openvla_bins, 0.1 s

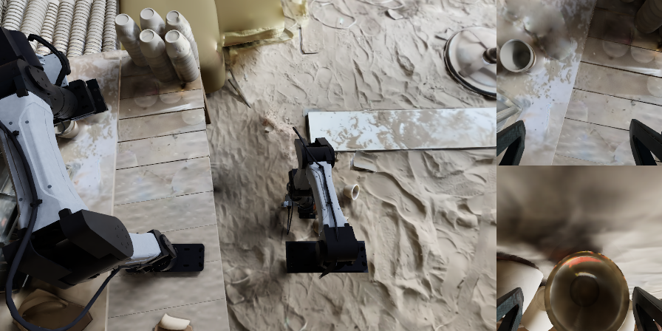R 278 171 1258, 51 33 80, 10 -94 32, 92. L -367 -125 642, -15 -8 99, 93 -34 11, 89. Camera 1294, 0 -30 -95

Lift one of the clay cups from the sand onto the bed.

129 129 129 128 128 128 236 126 127 130 128 128 127 230
